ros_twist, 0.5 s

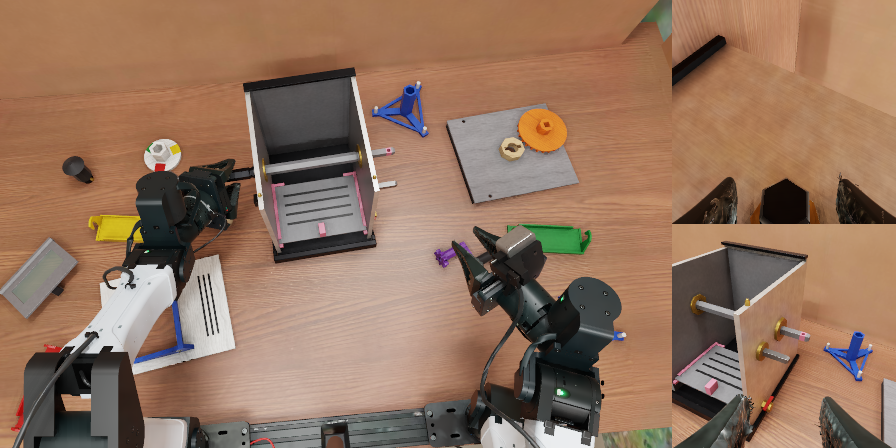R 248 -210 282, 86 45 -23, 47 -88 4, 30. L 442 148 161, 77 -44 -46, 53 4 85, 48. Camera 54 -9 947, 34 -2 -94, -9 -100 -1

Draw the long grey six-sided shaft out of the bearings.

right_twist: {linear: {x: 0.000, y: 0.000, z: 0.000}, angular: {x: 0.00, y: 0.00, z: 0.00}}
right_gripper: {position: 0.030}
left_twist: {linear: {x: 0.000, y: 0.000, z: 0.001}, angular: {x: 0.00, y: 0.00, z: 0.00}}
left_gripper: {position: 0.004}
